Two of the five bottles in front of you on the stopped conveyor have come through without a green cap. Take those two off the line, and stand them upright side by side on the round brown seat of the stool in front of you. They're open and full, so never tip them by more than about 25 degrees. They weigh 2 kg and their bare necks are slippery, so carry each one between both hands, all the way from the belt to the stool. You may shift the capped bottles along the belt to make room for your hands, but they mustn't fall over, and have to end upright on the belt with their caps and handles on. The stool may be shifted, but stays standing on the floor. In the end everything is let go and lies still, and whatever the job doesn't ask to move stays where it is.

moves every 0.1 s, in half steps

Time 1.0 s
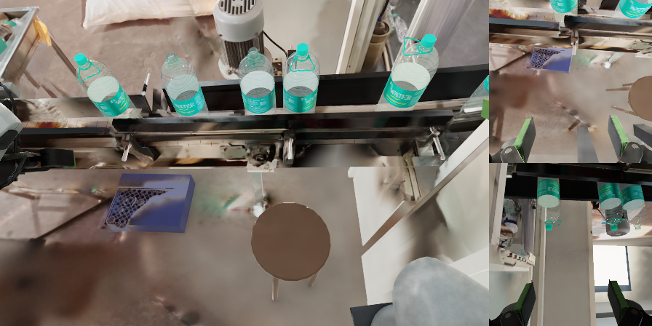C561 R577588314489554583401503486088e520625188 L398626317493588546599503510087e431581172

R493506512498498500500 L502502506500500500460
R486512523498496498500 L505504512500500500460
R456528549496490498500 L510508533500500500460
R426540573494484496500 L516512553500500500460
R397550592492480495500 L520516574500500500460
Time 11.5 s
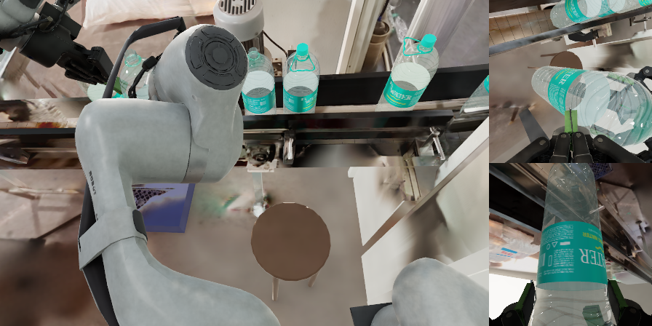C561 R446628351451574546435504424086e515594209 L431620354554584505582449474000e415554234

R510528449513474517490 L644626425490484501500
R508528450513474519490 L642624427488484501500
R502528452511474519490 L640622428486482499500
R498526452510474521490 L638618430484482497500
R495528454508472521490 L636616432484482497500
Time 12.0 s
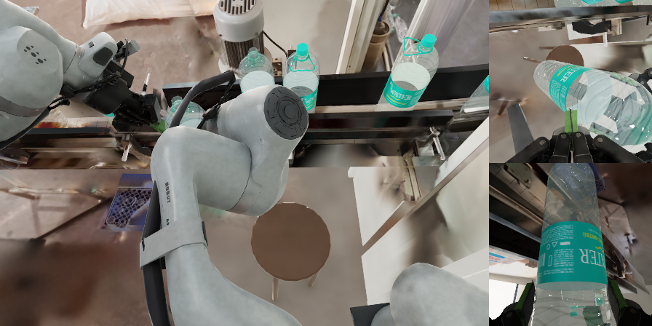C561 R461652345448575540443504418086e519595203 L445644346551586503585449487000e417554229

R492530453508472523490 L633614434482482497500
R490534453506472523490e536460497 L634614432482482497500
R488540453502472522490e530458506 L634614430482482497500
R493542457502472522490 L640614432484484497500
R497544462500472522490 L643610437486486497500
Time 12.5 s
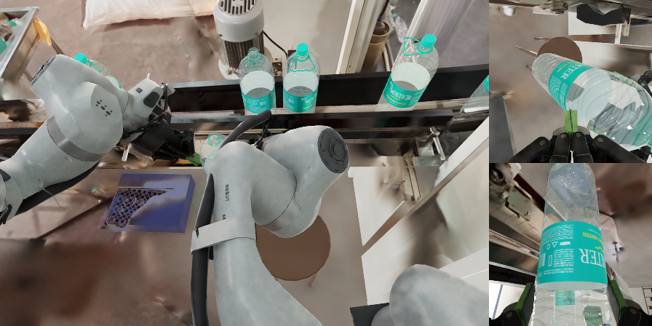C561 R476674338444576534452504413086e519595202 L460666338552586502586448501000e419554232

R506538472500476522490 L652598447490490497500
R511534483500478524490 L660590456492492497500
R522528496502480524490 L671578469494494498500
R530524502502482524490 L680570476496496498500
R538524507502482526490 L686564480
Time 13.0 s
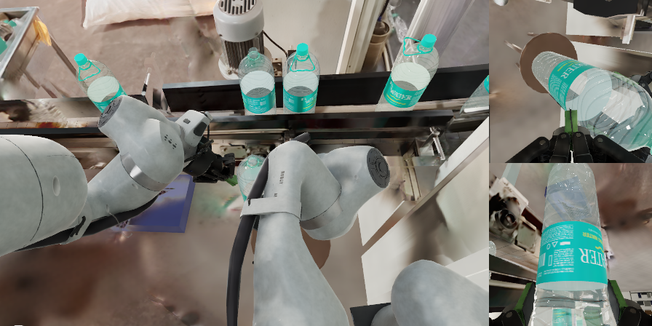C561 R493690335443577529458503409086e516594208 L478683334552586503585448509000e425555242

R541524511502484526490 L690560484496500496500
R537526513502486528490 L687558488
R533530515502488528490 L683558492496502494500
R511532515502490530490 L661560496498502494500
R491534515502492530490 L643560497500504494500
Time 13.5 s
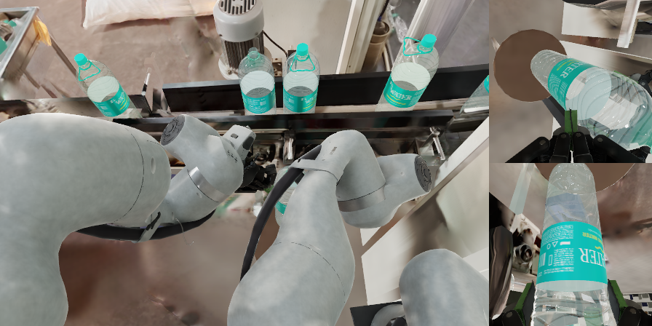C561 R518707336441577525463502407086e506593231 L502699334551586504585449513000e437561258

R461526515502494530490 L614554499500504494500
R435516515502494530490 L590546499500506494500
R417496516504494530490 L570528499501506492500
R405482513504492530490 L560512499503506492500
R403464511506492531490e531450520 L559494494503506492500
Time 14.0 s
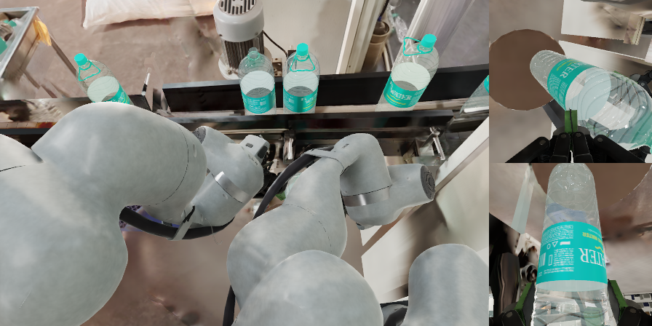C561 R524718337441577525462500408086e501596246 L508710335551586503585449514000e444567268

R403452509506492531490e533446509 L557484492502506494500
R403448507506492531490 L559478490502506494500
R403446507506492531490 L559476488503506492500
R403446505504492530490 L559476488503506492500
R403446505504492530490 L559478488501506492500
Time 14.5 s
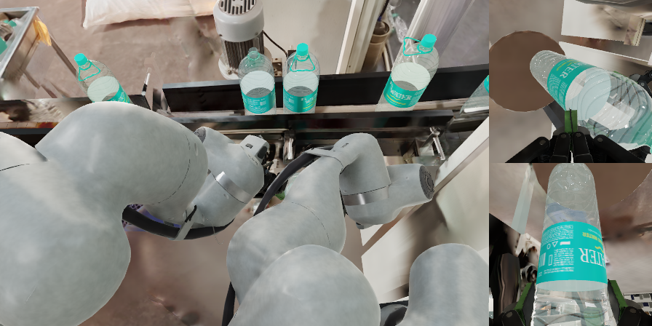C561 R524719337441577525462501407086e501596247 L508710336551586504585449514000e444567269

R403446505504492530490 L559478488500506494500
R403446505504492530490 L559478488500506494500
R410458501504492530490 L565488485500506494500
R416468498504492530490 L572500481500506494500
R422484496504492530490 L578514478500506494500
R428494493504492530490 L582524476503506492500
R426494494504492528490 L580522480503506492500
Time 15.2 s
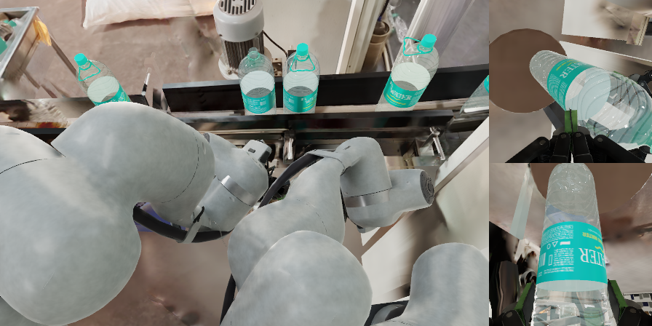C561 R525723336441577524462500408086e501597251 L509715334551586504585449514000e446569272

R422490498504492526490 L573516485502506494500
R422484496502492524490 L565504487502506494500
R425482490502490522490 L557494488502506494500
R433480485502490520490 L551488484504506496500
R441488480503492516490e518468497 L546492479504506498500
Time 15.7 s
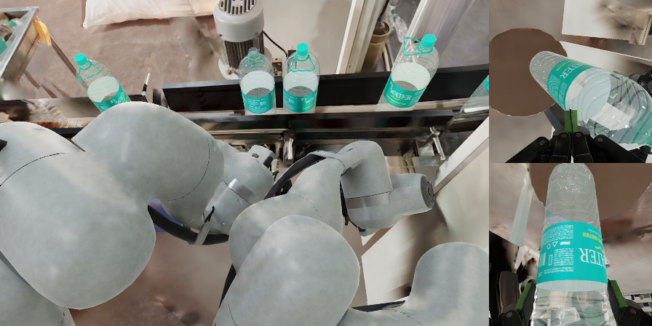C561 R527727335441577524462500408086e500599255 L511719334551586504585449514000e448572274

R446492476503492514490e518468497 L542494477506504498500
R452498470503492512490 L538496475506504498500
R452498470503492512490 L538496475504506498500
R450498470501492512490 L536496477502506500500
R450496472501492512490 L536496477500506500500
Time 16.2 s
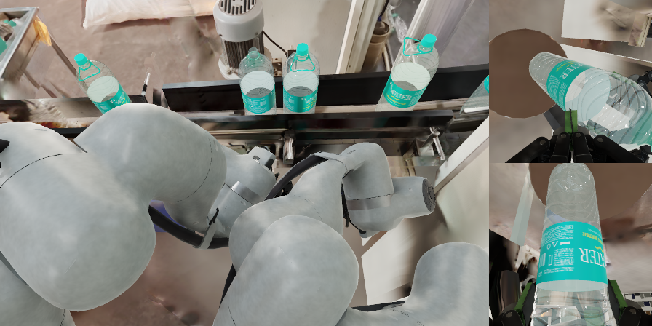C561 R527727335441576526461501408086e499599255 L511719334551586506585449513000e448572274

R450496474501490510490 L536496477500506500500
R450496474501490510490 L536496477500506500500
R450496474501490510490 L536496477500506500500
R450496474501490510490 L536496477500506500500
R450496474501490510490 L536496477500506500500
R462498477501492508490 L522498480
R475498482500496506490 L509498483500502500500
R487500485500498502490 L495500486
R499500490500500500490 L483500489500500500500
R499500488500500500514 L481500489
R501498488 L481498489
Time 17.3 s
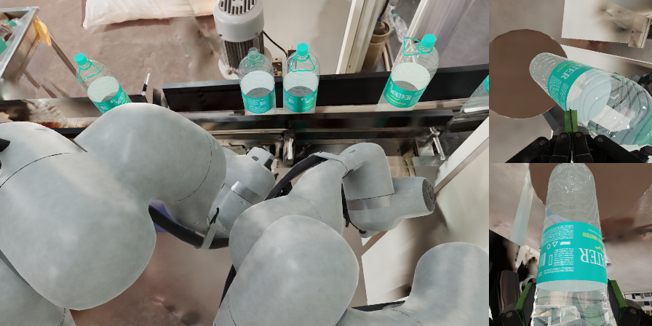C561 R527727335441576526461501408086e499599255 L511719334551586507585448514000e448572274

R503498488 L483496489
R503496486e519466513 L483494487
R513492481e523460514 L477486484
R526484476 L469480484
R550476474506496494500 L453466490
R574468472513490491500 L436450495498502500500
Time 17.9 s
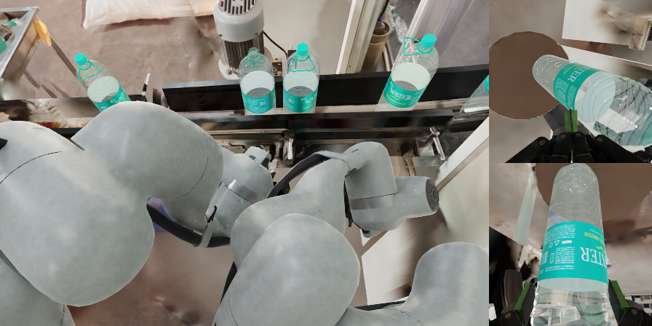C561 R529726336442577526462503408088e500599255 L509719335551586507584448515000e447572275

R595460491530478476500 L419428514492494497500
R608456506543466465500 L406408527484486495500
R595444523548454449500 L395390538477476490500
R580434536549448438500 L391380542471470488500
R543416541548444427460e475562360 L391374542467466489540
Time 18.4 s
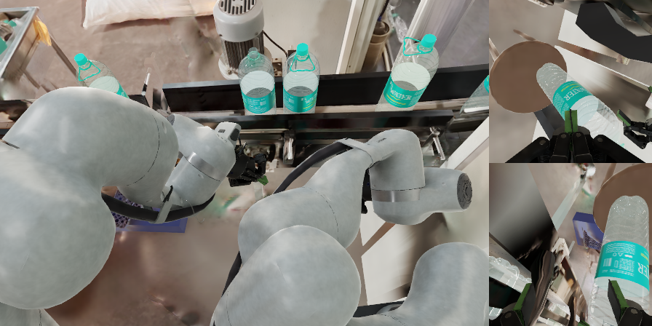C561 R547713347453577543486542410087e499602252 L494705348557582505577445533000e437566271

R511406543546440419460e481578328 L393374540463466489540
R479400541543440415460 L403370541463466491540
R461398541539440411460 L412370548461466491540
R451398540535444410460 L420370552461466491540
R451398544531448410460 L426372555460466493540
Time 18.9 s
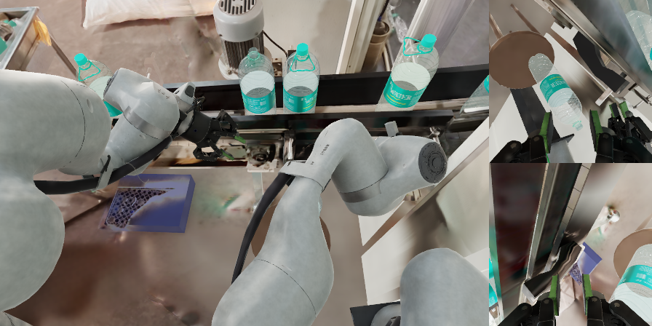C561 R539691360473579555542561432023e497615225 L477682360565576500560449562053e428562265

R449400544522460425470 L433374561458468495540
R447402544515472441485e509534461 L439376564456468495528
R443406542507486462500e507490488 L454380577456468497516
R433410539502498478500 L465390588454470499505
R419416532497502490500 L488416607452472498500
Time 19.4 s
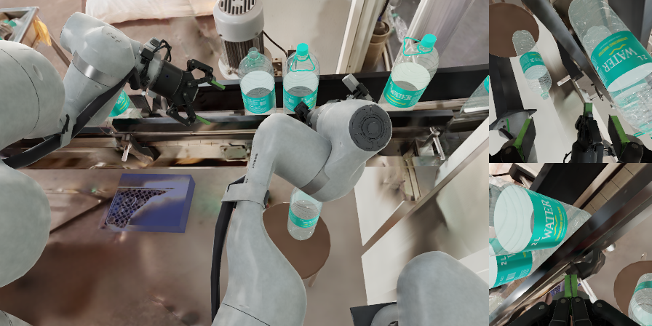C561 R522670369486578561568552449000e499624216 L469656375572569497539463585087e424563268

R414422528494504494500e507444511 L507438623450472500500
R412434519494504496500e507446509 L526472630452474500500
R413446513494506498500 L540494629452476500500
R435466505492506497500 L538510605462480501500
R458482501492506497500 L534514581470486500500
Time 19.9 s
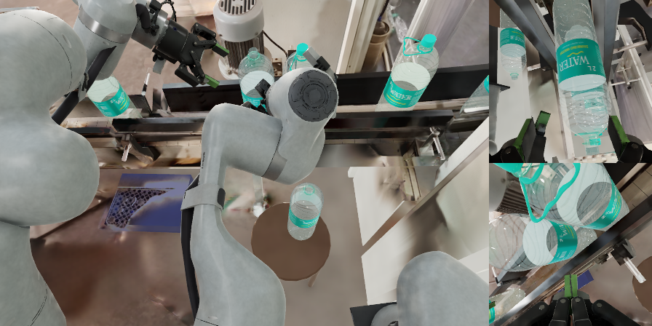C561 R502656373488578561569551449000e499622215 L475650396575565491524486596087e425575285

R488498497492504499500 L522508550480490500500
R508508497492504499500e510452505 L510498525488494501500
R520512496492504499500 L501490510492496501500
R524514496492506499500 L498486502494496502500
R522512496492504499500 L496488500494496502500
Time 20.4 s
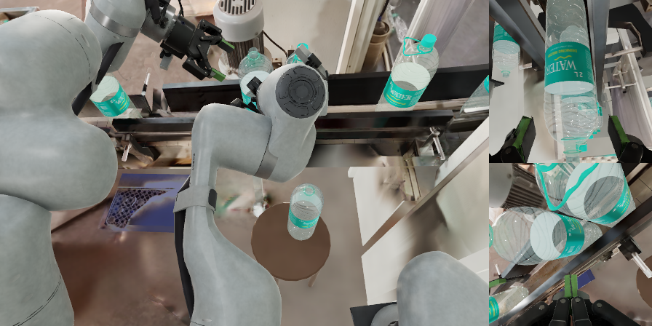C561 R499654373488578561569551449000e499621216 L477651401575565489522491597087e425581291

R522512496492504499500 L496492498496496502500
R518512495494504500500 L496496498
R512512497494502502500 L498498496
R508510497 L498498496
R504510496 L498500496
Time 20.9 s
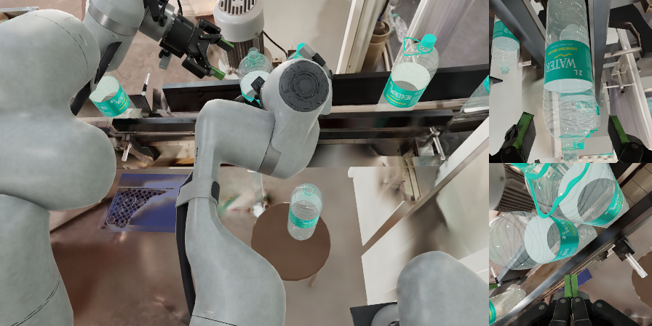C561 R501655373489580559568549446000e500616216 L477650401576564489520493598087e425581291

R504506496 L498500496
R504504498 L496500496
L496500496
L496500496
L496500496
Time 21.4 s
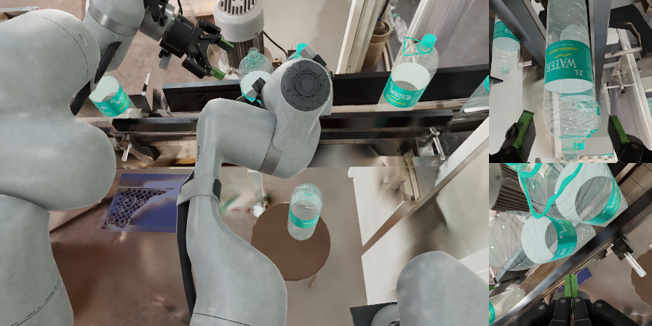C561 R502656373488581558568549446000e501615217 L477650401575565489521493598087e425581291

L498500496
hold
hold
hold
hold
hold
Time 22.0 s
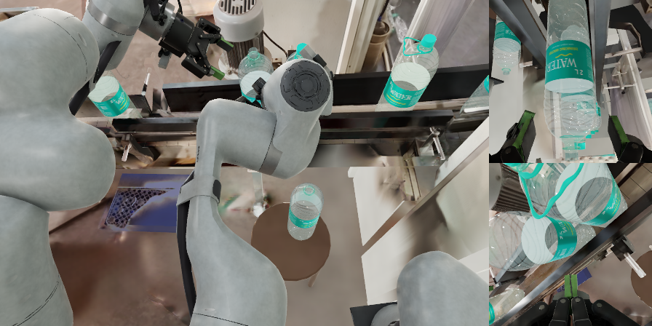C561 R502656373489580559568549446000e500615216 L477650400575565489521493598087e425580291

hold
hold
hold
R496500498
R496502498
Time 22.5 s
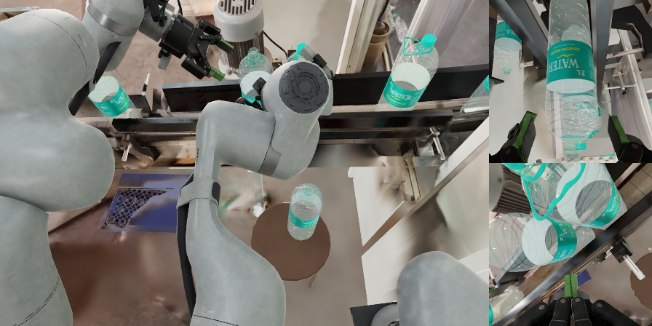C561 R502656373490580559569549446000e500616216 L477650400575565489521493598087e425580291

R496502498
R496502498
R496502498
R498502506 L510512503
R497506516 L518524501
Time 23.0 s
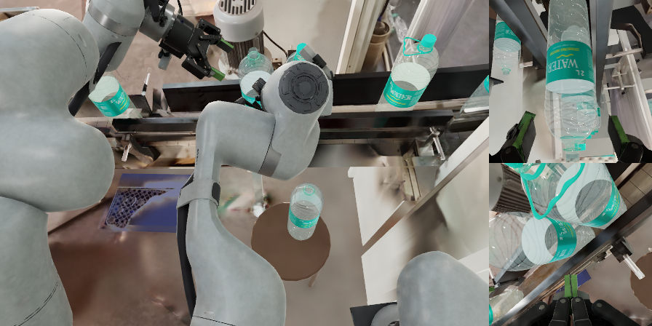C561 R502656373490580559569548446000e500616216 L477650400575565489520493598087e425580290

R498510532 L536548503
R496514550 L548568504
R497514564 L558578504
R494512576 L562582507
R492506576 L558564508
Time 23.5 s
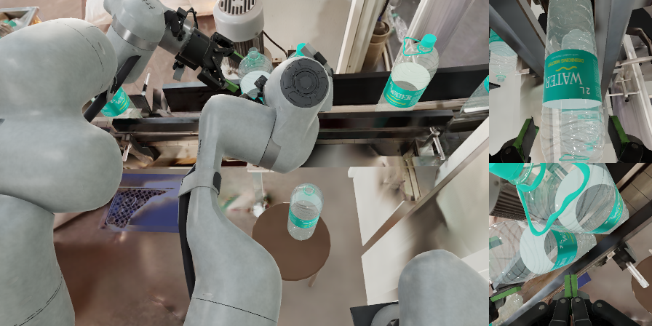C561 R503658376490580559569548446000e498617220 L484659399574566489520494598087e427581291

R489502571 L553544510
R481498565 L550522508
R473496560 L550508508
R468496552 L546504507
R466496548500498506500 L546502505
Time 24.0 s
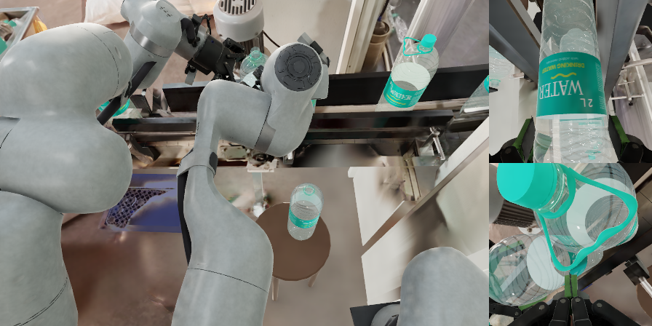C561 R502659385491580559569547446000e495617229 L492664398573567489521493598087e430582292

R473496538500498506500 L542502505
R478496530500500506500 L536504505
R480496525500500506500 L532504504498498494500
R480496525500500506500 L532504502496500494500
R480496525500500506500 L532504502496500494500
R480496525500500506500 L532504502496500494500
R480496523500500506500 L530504502498500494500
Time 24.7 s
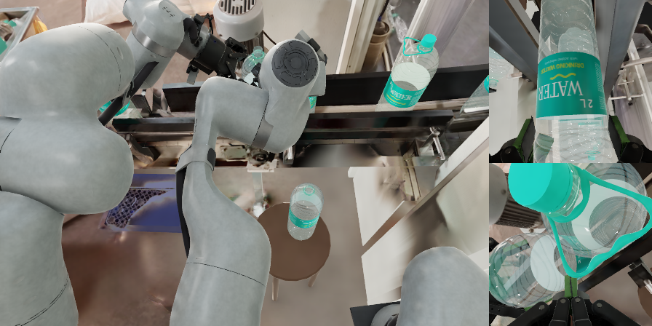C561 R502659387492580559570547446000e495618231 L492664398573567489521493598088e431582292

R480496523500500506500 L530504502498500494500
R480498521500500506500 L530502502496500494460
R480498521500500506500 L530500500496500494460
R481498519500500506500 L530500500496500494460
R481498519500500506500 L532500498498502494460
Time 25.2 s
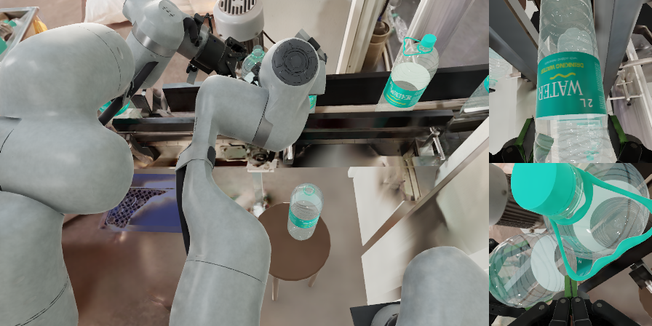C561 R502659387491580559569548446000e495617231 L492664399573567490520493598086e431582292

R481498517500500506500 L532500498498502494460
R481498517500500506500 L532500498498502494460
R481498517500500506500 L532500498498502494490
R481498517 L532500498498502494490
R481498517 L532500498498502494490
R481498517 L532500498498502494490
R472484522503496508500 L538478473495508488490
R462472525505494512500 L544454447491514483490
R466462527505494510500 L546424451494512479490
R472452530507494511500 L547394455496512478490
R470426528507494511500 L544368453496512478490
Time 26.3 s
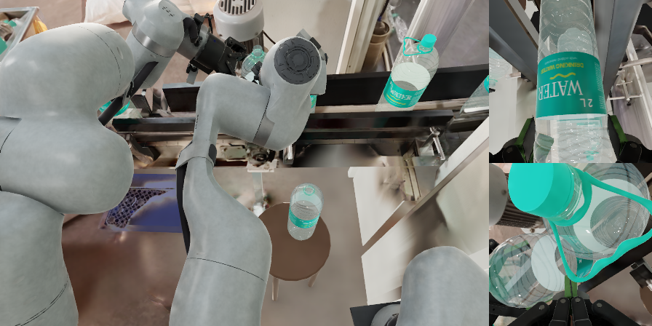C561 R502658387490580559569548446000e495616231 L492664399573567490520493598086e430582291

R468400526507494509500 L542342451496512478490
R462364523508494507500 L536306447496512478490
R458340519508494507500 L530282444496512478490
R455324517506496506500 L527264440496514480490
R451320514506498506500 L525258438495514482490
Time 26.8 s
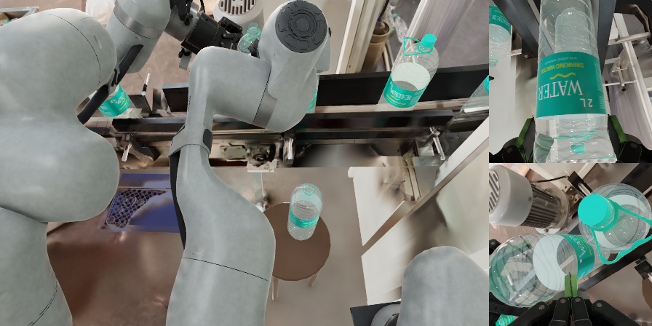C561 R501643387489579560569549447000e496612231 L491648398575566491518492598086e429578288

R451322512506498506500 L523260436495516484490
R451328512504498506500 L523264436497516486490
R452344500501498508500 L524280424495516488490
R453358490501500508500 L525292412495516488490
R453384462499500508500 L525318386493518489490
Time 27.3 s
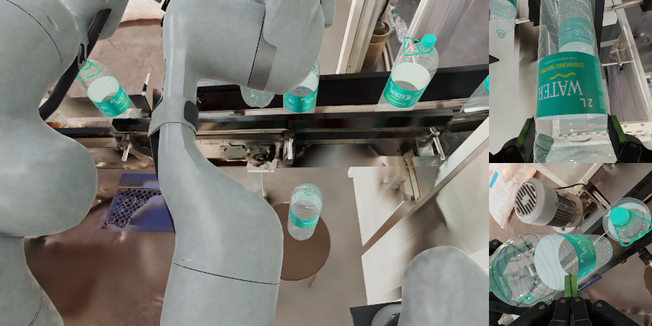C561 R497614383488579560569550447000e499604231 L488620394576564491518492598086e426571281

R454404440497502508500 L524338363493518491490
R455434410497504508500 L525368333490520493490
R454456388497504508500 L524392311488520493490
R457488384499504508500 L526426309489518491490
R460514387502504506500 L530450312489516491490
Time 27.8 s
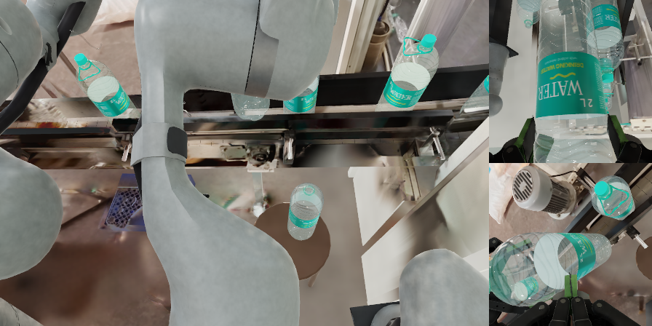C561 R494606365487582555566549443000e503603220 L485612376573566484523498597086e425563269

R467550405504504504500 L537486332493514489490
R474576422508506503500 L545512353495514488490
R482598442510506501500 L552534374499512486490
R485610457512506503500e531572412 L557546388499510486490
R486614467516504505500e541562415 L556550400501510484490
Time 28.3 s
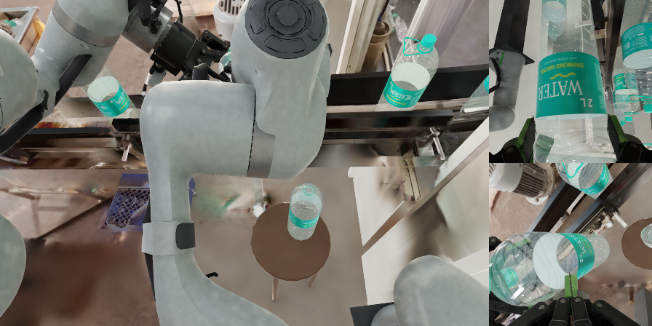C561 R493625349489585551566545440000e508613204 L484632360571567480525502597086e424559257

R486610471517504507500 L557548404501510484490
R486604471517502507500 L559542404499510482490
R488596473517502507500e560532426 L561538404500508480490
R490592477520504505500e563524433 L565536409500508478490
R490592477520504505500 L565536411500508478490
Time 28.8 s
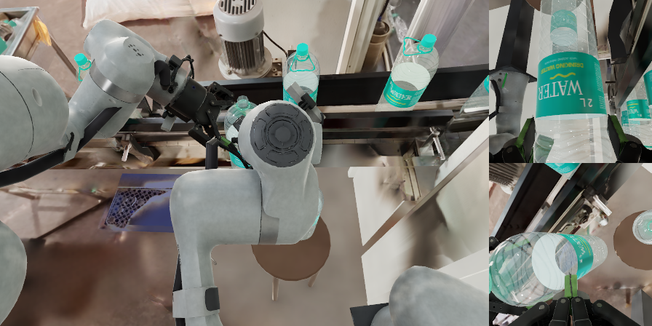C561 R493652339489585552566545440000e519621189 L484659350570569481525502597086e425559257

R490594477520502504500 L567540409498510478490
R492594479522502502500e560514450 L569542411496512476490
R495594482524504498500e557512458 L573544413494512475490
R497594482524504498500 L577546414494514473490
R496594478524502498500 L575548407494514475490
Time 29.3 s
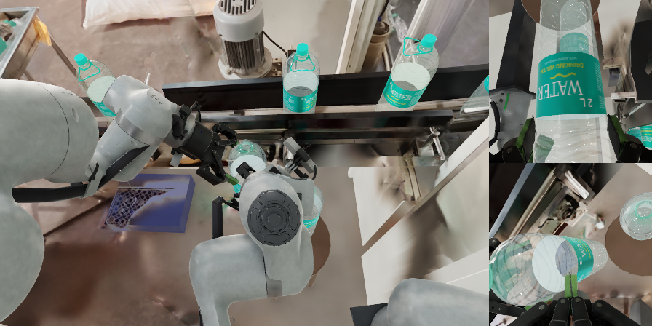C561 R493674330492583556567546442000e530626180 L483681341570569482524501597086e426560261

R496594476522502496500 L577548406494514473490
R500584476525502494500e542506477 L579540404494514473490
R504576476525502494500e540502481 L584534402494514473490
R512560477524500496500 L594518401494514473490
R520548475522500498500 L602508399494514473490
